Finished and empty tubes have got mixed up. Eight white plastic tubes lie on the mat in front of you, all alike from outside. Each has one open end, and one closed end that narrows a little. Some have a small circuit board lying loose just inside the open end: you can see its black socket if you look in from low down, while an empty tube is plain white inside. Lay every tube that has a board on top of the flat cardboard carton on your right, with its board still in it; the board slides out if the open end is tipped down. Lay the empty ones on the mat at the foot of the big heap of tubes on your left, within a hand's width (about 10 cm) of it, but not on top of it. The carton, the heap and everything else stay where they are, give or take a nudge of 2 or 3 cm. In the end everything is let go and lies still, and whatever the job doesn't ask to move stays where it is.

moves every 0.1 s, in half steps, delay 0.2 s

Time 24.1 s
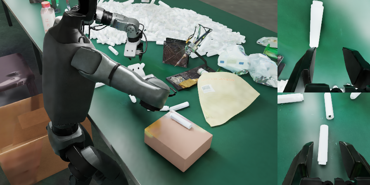C538 R492666460472564571593500537040e509613386 L494666515505599515403502522040e446606508

R495502506 L512504490502510501500
R497498501 L512504490502510501500
R496496503 L513504488502510501500
R496496503 L510502494502506501500
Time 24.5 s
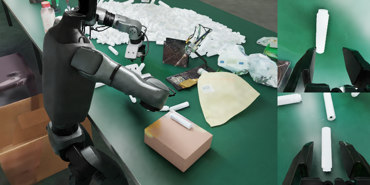C538 R490668461475566571595501533040e509615389 L497666512505599514404501529040e449607507

R496496503 L510502494502506501500
R496496503 L510502494502506501500
L511502492502506501500
L511502492502508501500
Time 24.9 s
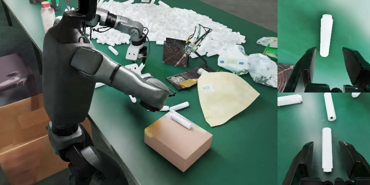C538 R489668461475565571594501533040e509615389 L498667511505599514405500532040e451608507

L509502496503506499500
L505500498
hold
hold
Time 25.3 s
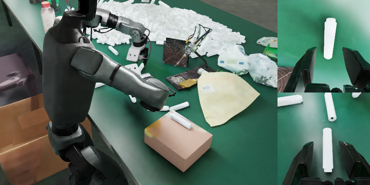C538 R489667461474565571594501533040e509615389 L499668509505599514406499535040e452608506

hold
R503514504
R504528504
R507538504
R507538499
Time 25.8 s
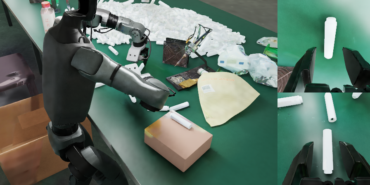C538 R489668462474565572594501533040e509616389 L499668509505599515407500535040e452608506

R504528497
R504520497
R502512496500500500469
R499508497500500500469
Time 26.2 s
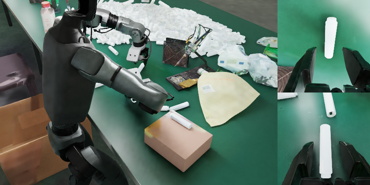C538 R490673463475565572595501532040e508619390 L500668509505599515407500536040e452608506

R498506495500500500482
R500506496500500500493
R500504496500500500493
R500506496498500499493
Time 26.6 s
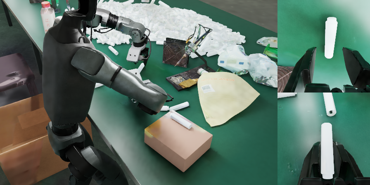C538 R490674463475564572595501532017e508620390 L500668509505599515407500536040e452608506

R500492496
R500476496
R496452498
R496432503
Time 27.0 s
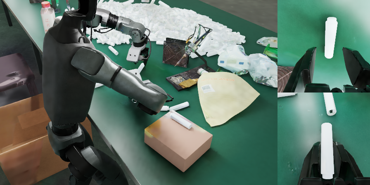C538 R490674462475565572595500533017e508619390 L500668509505599515407500536040e452608506

R496450503
R495476502
R498492504
R500494504
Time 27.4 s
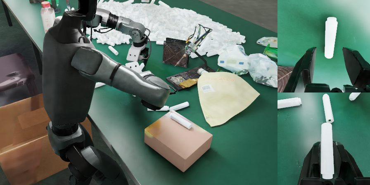C538 R490665462475565571594501533017e509614389 L500668509505599515407500536040e452608506

R501494503
R501494503
R501496503
R501498503
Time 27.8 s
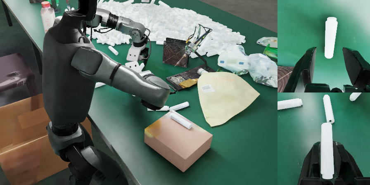C538 R490665462475565571595501533017e509614389 L500668509505599515407500536040e452608506

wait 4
R513492484501502503490
R526484466
R534478450502506505490
R535476444503506508490
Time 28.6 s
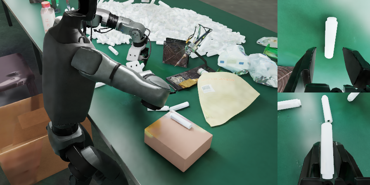C538 R492664461476565572595501531017e509612387 L500668509505599515407500536040e452608506

R535476444504508506490
R537474445504510506490
R539474444504512506490
R543474441504512506490
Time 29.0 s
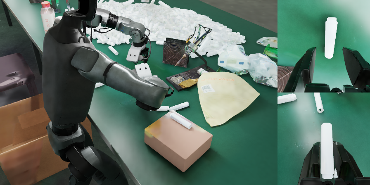C538 R499660450478564573597503526017e505605378 L500668509505599515407500536040e452608506

R530482457503508504490
R533482456503512504490
R538480447501516503490
R548478435501520503490
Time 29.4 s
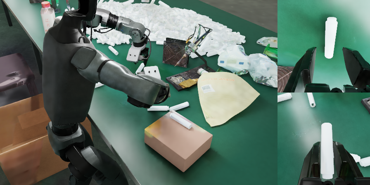C538 R506656441482563576598505519017e500598372 L500668509505599515407500536040e452608506

R532484454501514503490
R535488453501516503490
R540488442499520502490
R551486429499524502490
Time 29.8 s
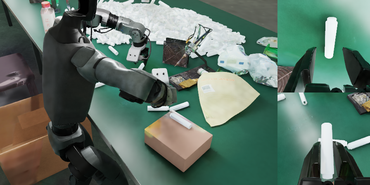C538 R513652433488562578599506510017e496592369 L500668509505599515407500536040e452608506

R538490447499518502490
R539496446500522500490
R544500435497526501490
R555502422496530500490
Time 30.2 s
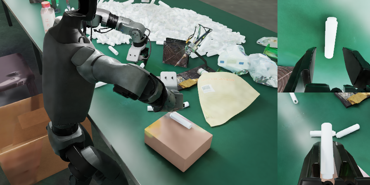C538 R519650424496561579600506500017e494589368 L500668509505599515407500536040e452608506

R543500441496522498490
R542502438496526498490
R547502429494530499490
R554502420494534499490
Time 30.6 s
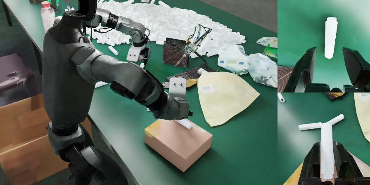C538 R527649415507561579599506486017e493588368 L500668509505599515407500536040e452608506

R556502416493536496490
R556502414493538496490
R550502422492534498490
R547508425492534498490
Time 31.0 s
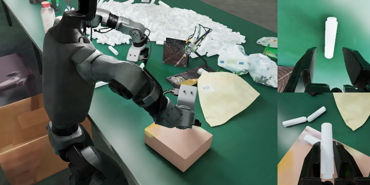C538 R535649404522562575595505469017e493588368 L500668509505599515407500536040e452608506

R545518424491534500490
R531532439493526501490
R520538456494518499490
R508536470494510499490
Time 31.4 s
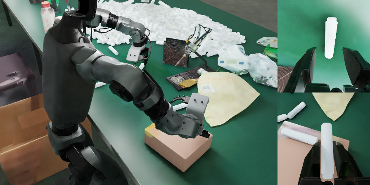C538 R543651395535563569588503453017e493590368 L500668509505599515407500536040e452608506

R506530474494506499490
R504526475494504499490
R503522477494504499490
R503512477494504499519
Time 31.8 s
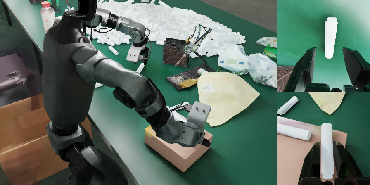C538 R544657393537563568586504450017e495595368 L500668509505599515407500536040e452608506

R502506479494504499519
R500506478494504499514
R500506478493504501500
R499504479493504501500
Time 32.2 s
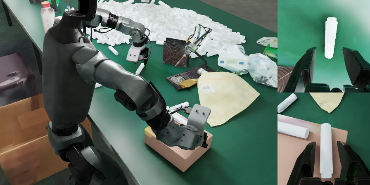C538 R544659393538563568586503449034e496596368 L500668509505599515407500536040e452608506

R499504479493504501500e490500493
R499504484e492502494
R505498494
R505496498
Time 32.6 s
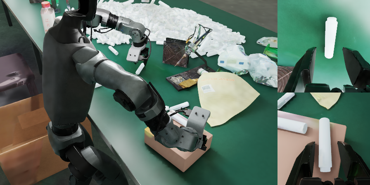C538 R544660391538564566585503448035e495596367 L500668509505599515407500536040e452608506

R501484498
R496472498
R497446501
R498432504
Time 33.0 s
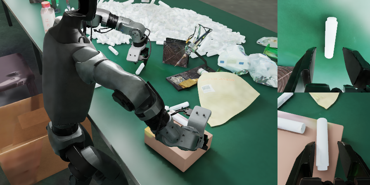C538 R544658390539565565585501448035e494595367 L500668509505599515407500536040e452608506

R497452505
R496482507
R497500505
hold
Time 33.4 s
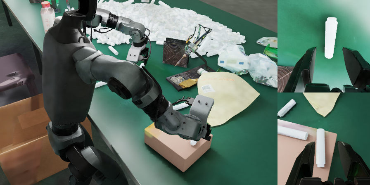C538 R545648389540565565585501447035e492588368 L500668509505599515407500536040e452608506

hold
L499514502
L498528504
L497538505502498501500
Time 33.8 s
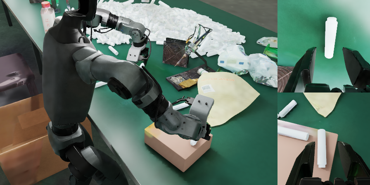C538 R544648390539565565585501447035e492588368 L500668509506599515407500536040e452608506

L496538507
L497528505
L496520507
L496512504501498503469
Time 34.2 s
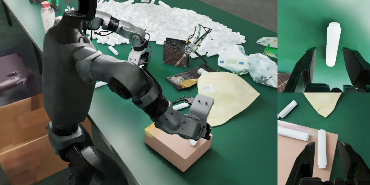C538 R544648390539565565585501447035e492588368 L500673509506599515407500536040e453610505

L495508502499500502469
L495506502499500502481
L495506502499500502493
L494506504501498503493
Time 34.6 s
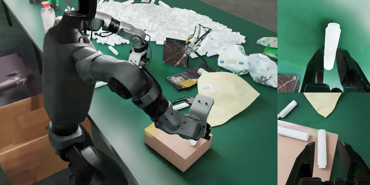C538 R544648390539565565585502447035e492588368 L500674509506599516407500536017e454611505

L494506504501498503493
R503492530504496502540 L494496504
R503486560507492504540 L495488502
R503482580507488504532 L495478502
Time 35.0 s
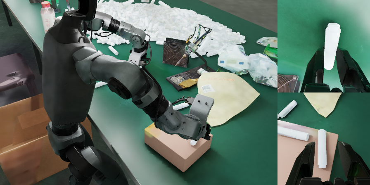C538 R544648391539565566585502447042e492588368 L500674509506599515407500536017e454611505

R503486553504492502513 L500480500
R502490555503492504500 L506468496
R503490566504490504500 L506456496
R503486582507486504500 L506446496
